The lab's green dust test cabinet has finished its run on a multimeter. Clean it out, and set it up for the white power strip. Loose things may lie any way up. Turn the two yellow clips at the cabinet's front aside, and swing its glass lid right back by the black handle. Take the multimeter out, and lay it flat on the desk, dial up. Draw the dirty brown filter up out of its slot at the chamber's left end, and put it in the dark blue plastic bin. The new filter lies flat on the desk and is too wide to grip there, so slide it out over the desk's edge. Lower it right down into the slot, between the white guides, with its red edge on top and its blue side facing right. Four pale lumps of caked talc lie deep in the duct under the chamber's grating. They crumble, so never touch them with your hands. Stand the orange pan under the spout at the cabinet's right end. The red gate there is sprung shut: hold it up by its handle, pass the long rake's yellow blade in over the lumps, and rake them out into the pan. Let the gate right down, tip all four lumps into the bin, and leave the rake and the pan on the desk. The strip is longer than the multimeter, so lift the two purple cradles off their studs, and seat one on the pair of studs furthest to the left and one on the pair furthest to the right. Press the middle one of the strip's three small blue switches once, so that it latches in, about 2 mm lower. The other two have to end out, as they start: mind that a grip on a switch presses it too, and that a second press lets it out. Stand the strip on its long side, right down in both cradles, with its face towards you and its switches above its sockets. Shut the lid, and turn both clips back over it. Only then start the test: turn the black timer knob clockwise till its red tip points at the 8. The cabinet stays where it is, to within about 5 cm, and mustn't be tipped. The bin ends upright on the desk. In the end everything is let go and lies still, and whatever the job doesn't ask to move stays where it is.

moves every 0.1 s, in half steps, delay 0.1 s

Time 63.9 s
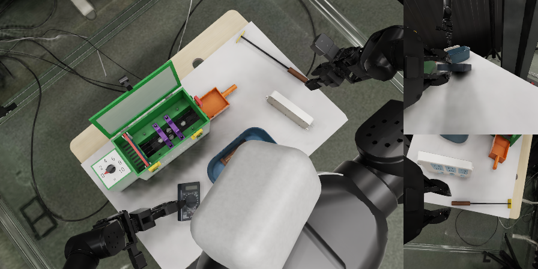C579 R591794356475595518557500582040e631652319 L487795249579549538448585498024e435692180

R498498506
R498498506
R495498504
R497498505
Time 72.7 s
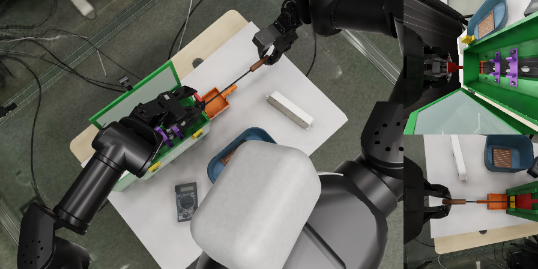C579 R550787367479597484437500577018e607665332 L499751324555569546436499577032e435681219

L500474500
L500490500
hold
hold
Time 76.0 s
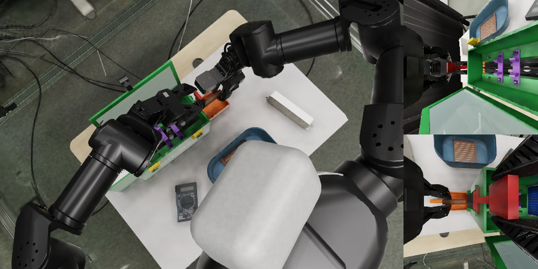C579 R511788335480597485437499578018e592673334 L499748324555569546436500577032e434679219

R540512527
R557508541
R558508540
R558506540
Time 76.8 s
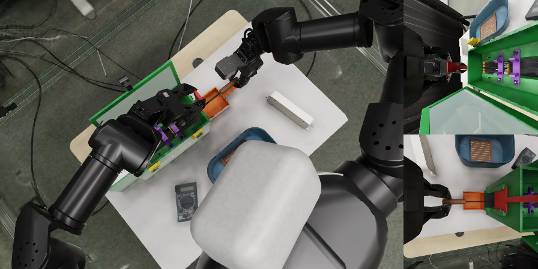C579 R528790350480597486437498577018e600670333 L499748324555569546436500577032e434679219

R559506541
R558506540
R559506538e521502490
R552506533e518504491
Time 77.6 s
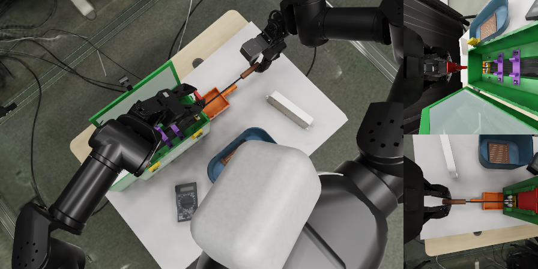C579 R544790362481597486437499577018e606669332 L499748324555569546436500577032e434679219

R539504524
R536502522
R532500520
R521500512
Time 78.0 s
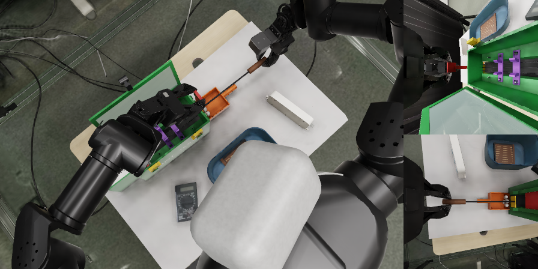C579 R550790367481597486437499577018e607668331 L499748324555569546436500577032e434679219

R512502503
R507502497
R507502497
R507502497
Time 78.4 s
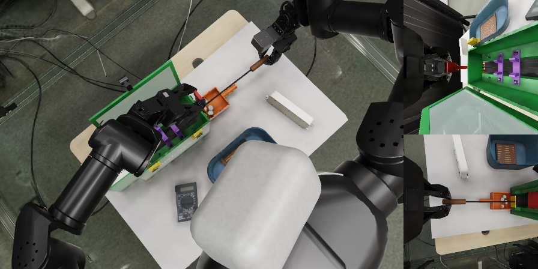C579 R551790368481597486437499578018e607668331 L499748324555569546436500577032e434679219

R507502497
R506502499
R504500498
hold
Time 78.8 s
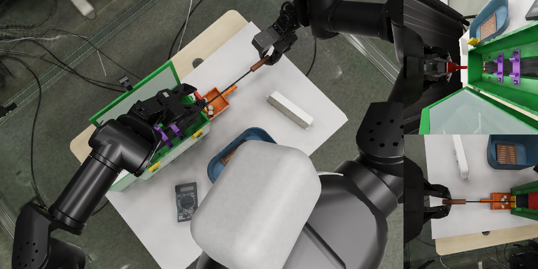C579 R552790368481597486437499578018e607668331 L499748324555569546436500577032e434679219

hold
hold
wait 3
R520486514500504500490 L500520500
R540470527500506500490 L500540500
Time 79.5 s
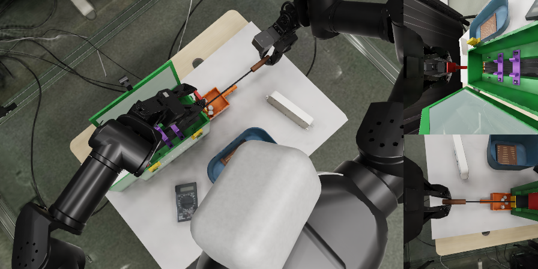C579 R553790368481597486437499578018e608668331 L499748324555569546436500577032e434680219

R543482515500528500490 L498552499
R532502495501546503490 L498552499
R532520464498560506490 L500544500
R541526458498572506490 L500536500
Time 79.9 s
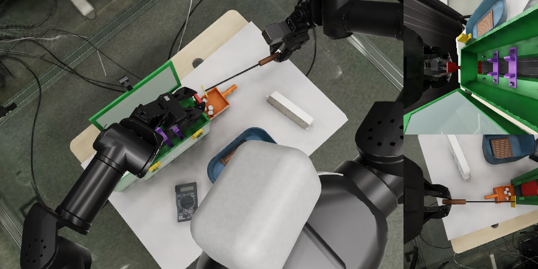C579 R560788370477597491459498591018e615664329 L499757324556569546437500577032e436683219

R546528454498574503490 L498520499
R544528453498574503490 L498508499
R539526457499570504490 L500504500
R542526461499564504490 L500504500
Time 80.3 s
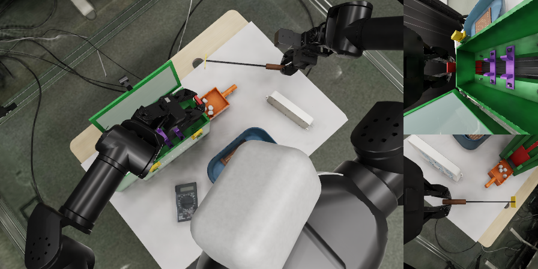C579 R568793362472596506513498599018e622660325 L499760324556569546436500577032e437684219

R531528468501548503490 L500504500
R530532474500536500490 L500504500
R514538483497520501490 L499504502
R508546488497508501490 L497504501
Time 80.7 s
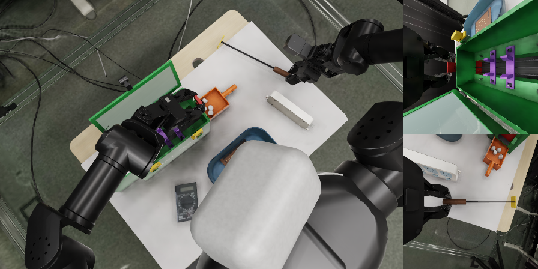C579 R574799358473595516545498589018e625660323 L499760324556569546436500577032e437684219

R503530495
R505512496
hold
hold
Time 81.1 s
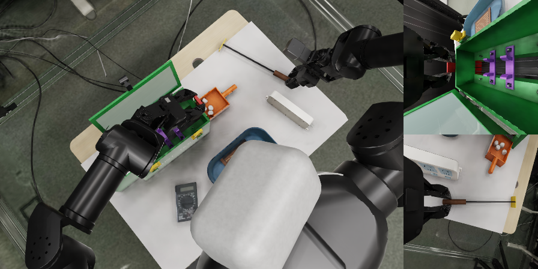C579 R575803357474595516547499588018e623664323 L499760324556569546436500577032e437684220

hold
hold
R500502500500500500515 L500500500500500500522
R500502500500500500515 L500500500500500500522
R500500500500500500512 L500500500500500500518
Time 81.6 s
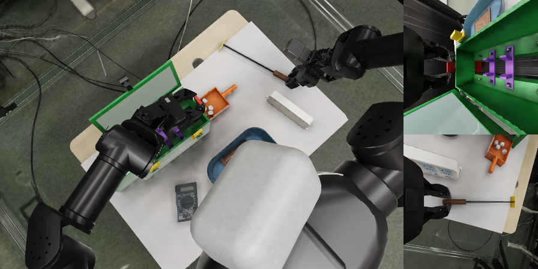C579 R575804357474595516547498588027e623664323 L499760324556569546437500577045e437684220

R498500499500500500505 L500500500500500500508
hold
hold
hold
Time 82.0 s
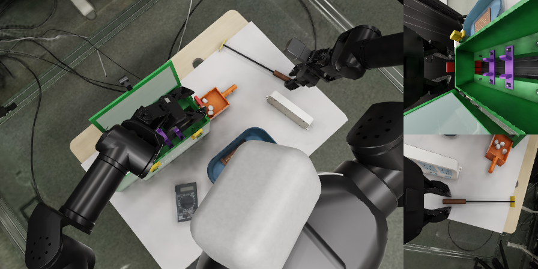C579 R575804357474595516547498588031e623663323 L499761324556569546437500577052e437683220

hold
R506470495 L495470497498500503500
R510440492 L490440490493500507500
R492420494506484499500 L462460474483500525500
R462414491512470501500 L437500457473500540500
R424416487515452503505 L432524446465502544500
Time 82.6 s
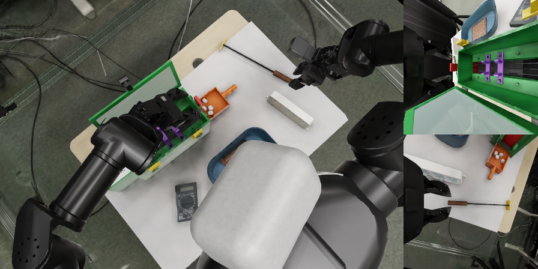C579 R573790354473595516537495593031e628655322 L490757317542584535435500576052e434676223

R405424486518440502505 L437528447465504544500
R386444485520432506506 L449522461473502535500
R386464483522430507500 L463518470479502527500
R390508476519432508500 L484510484488502514500
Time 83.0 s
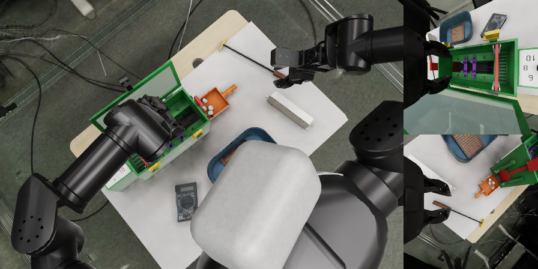C579 R553779350464592514490481598038e627654322 L479762308519597516436500577052e436669232

R392538477518432510500
R414556477514440507500
R433562481511450505500
R453552487508464506500
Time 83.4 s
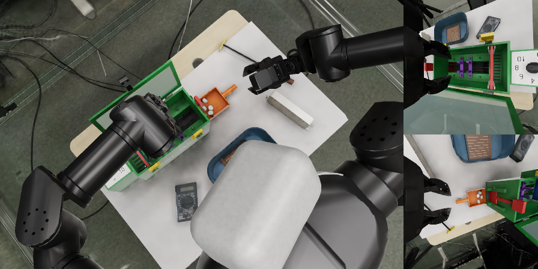C579 R534786346453588506454469583038e620663325 L479762307517597514436500577052e438668234

R467538492505474503500e477546499
R489522498503488499500e492526494
R497508501
R503502502
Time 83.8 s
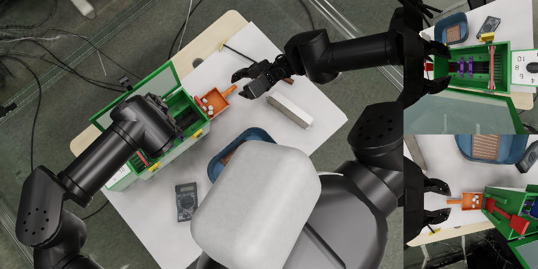C579 R528792344450587501442466574038e615671326 L479762307517597514437500577052e438667234

R502500504
R502500504
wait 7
R492518502
R480536501
R473542496
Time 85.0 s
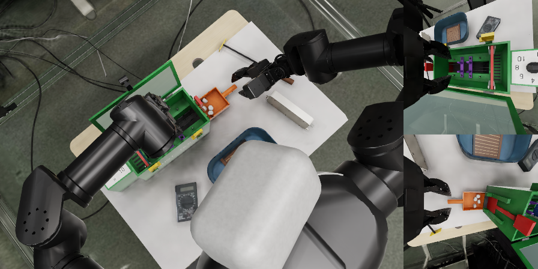C579 R527795346451587502443466574038e614672326 L479762307517597514437500577052e438667234

R477540494
R486530495
R489522495
R493510495500498500468
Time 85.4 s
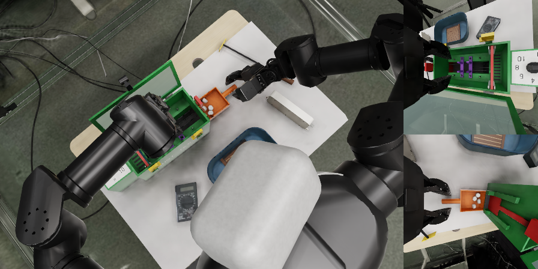C579 R523801346451587502443466574038e609678326 L479762307517597514437500577052e438667234

R496504495500498500468
R499502494500500500477
R498500496500500500489
R499500494499500502489
